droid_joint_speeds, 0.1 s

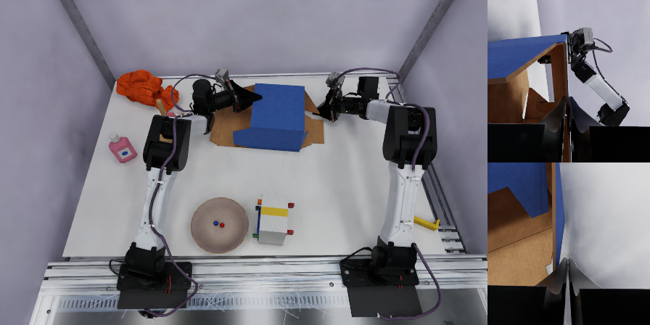R joints -4 140 97 -3 -58 -37, 562 -211 21, 44 82 -37, 87 -49 -6, 0. L joints -14 152 104 49 55 -90, 547 7 118, 37 -93 3, -3 2 100, 3. Camera -137 47 855, 50 1 -86, -1 -100 -2

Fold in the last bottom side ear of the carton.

[0.10, -0.24, -0.45, 0.22, 0.02, -0.02, 1.00, 0.00, 0.00, 0.00, 0.00, 0.00, 0.00, 1.00]
